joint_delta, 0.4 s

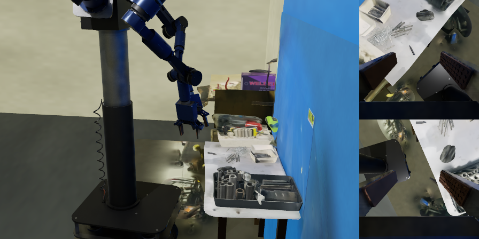R joints -36 64 -70 80 35 -22, 387 -185 189, 7 26 -96, 97 -26 0, 75. L joints 53 86 -61 2 28 -79, 394 64 135, 40 -37 -84, -66 -75 2, 75. Torso joints 357. Base. Camera 704 -1744 851, -22 91 -34, 97 23 0

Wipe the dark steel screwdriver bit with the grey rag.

R503527553528496486500 L474532531394522553500
